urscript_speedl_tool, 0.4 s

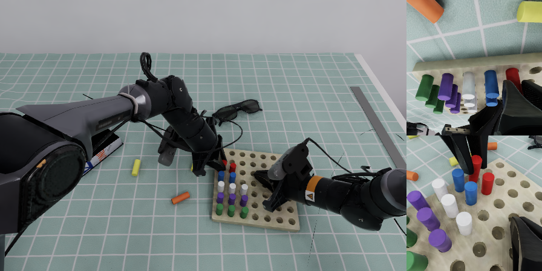R 141 529 309, -61 55 57, 69 1 73, 0. L 47 509 330, 49 87 -10, 19 0 98, 12. Camera 554, 1 78 63, 100 -2 0

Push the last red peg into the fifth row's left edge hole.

speedl(in_tool([0.000, -0.002, 0.000, 0.00, 0.00, 0.00]), a=5) # right
rq_move(255) # right
speedl(in_tool([0.014, 0.000, 0.012, -0.06, -0.24, 0.03]), a=5) # left
rq_move(255) # left
